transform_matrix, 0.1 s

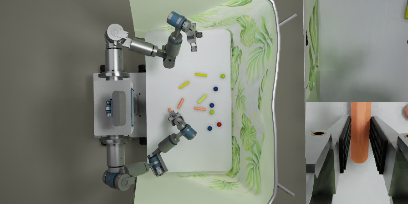R 344 -62 36, -5 13 -99, 90 44 1, 18. L 458 385 333, 28 2 -96, 2 -100 -2, 92. Camera 163 26 1991, 2 0 -100, 100 -2 2
right matrix: -0.440 0.896 -0.054 0.344 0.886 0.443 0.134 -0.062 0.144 0.011 -0.990 0.036; gripper: 0.018
left matrix: 0.959 0.020 0.283 0.458 0.015 -1.000 0.020 0.385 0.284 -0.015 -0.959 0.333; gripper: 0.092

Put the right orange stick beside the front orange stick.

right matrix: -0.431 0.900 -0.056 0.344 0.891 0.435 0.128 -0.062 0.140 0.005 -0.990 0.026; gripper: 0.011
left matrix: 0.959 0.019 0.283 0.458 0.014 -1.000 0.021 0.385 0.284 -0.016 -0.959 0.334
